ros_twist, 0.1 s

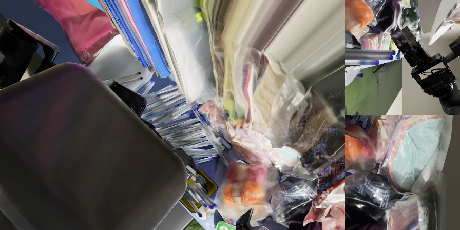R 223 -307 160, 80 21 -57, 25 -97 0, 106. L 144 -146 130, -6 -99 -10, -100 6 0, 24. Camera 138 -60 929, 12 12 -98, 71 -71 0

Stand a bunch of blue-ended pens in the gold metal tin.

right_twist: {linear: {x: 0.000, y: 0.000, z: 0.000}, angular: {x: 0.00, y: 0.00, z: 0.00}}
right_gripper: {position: 0.106}
left_twist: {linear: {x: -0.001, y: 0.003, z: -0.025}, angular: {x: 0.00, y: 0.00, z: 0.00}}
left_gripper: {position: 0.000}
